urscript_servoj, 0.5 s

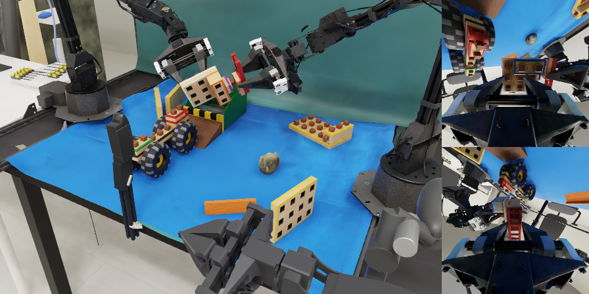R joints -28 -1 32 79 61 37, 23 -56 214, -60 70 -39, -53 -72 -45, 31. L joints 13 -7 33 -57 38 -69, -16 50 194, -38 -67 -64, 59 -71 39, 45. Camera -777 -448 546, 75 42 -51, 49 -87 0
servoj([-0.4933, -0.0195, 0.5581, 1.3760, 1.0682, 0.6441]) # right
rq_move(126) # right
servoj([0.2225, -0.1282, 0.5693, -0.9907, 0.6648, -1.2079]) # left
rq_move(65) # left

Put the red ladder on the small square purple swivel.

servoj([-0.4811, -0.0145, 0.5608, 1.3882, 1.0562, 0.6380]) # right
rq_move(255) # right
rq_move(255) # left
